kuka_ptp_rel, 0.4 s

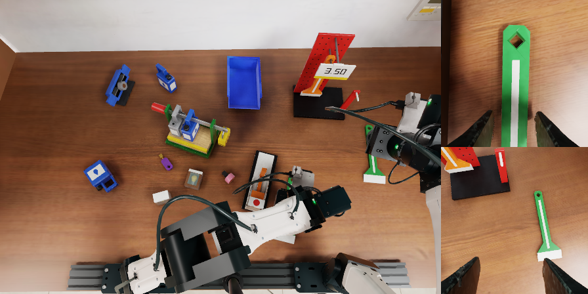R joints -17 69 65 -51 -1 -1, 300 -333 227, 55 -15 -82, -26 -97 0, 53. L joints -70 124 85 -39 -18 -54, 199 -157 21, 35 -9 -93, -25 -97 0, 34. Camera 56 36 790, 37 1 -93, -1 -100 -1

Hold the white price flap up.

R: GRIP(52.1)
L: PTP_REL {A1 -0.43, A2 -2.87, A3 1.60, A4 -2.66, A5 -0.14, A6 -0.96}
L: GRIP(57.7)
